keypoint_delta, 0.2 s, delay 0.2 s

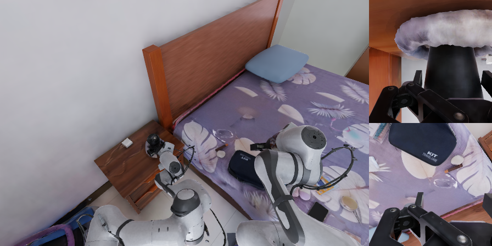R 347 714 459, -2 88 47, -100 -2 0, 89. L -232 1059 727, -47 45 76, -86 -1 -51, 89. Camera 1115, -2 75 66, 100 2 0

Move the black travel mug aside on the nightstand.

L494507509500504498499500500
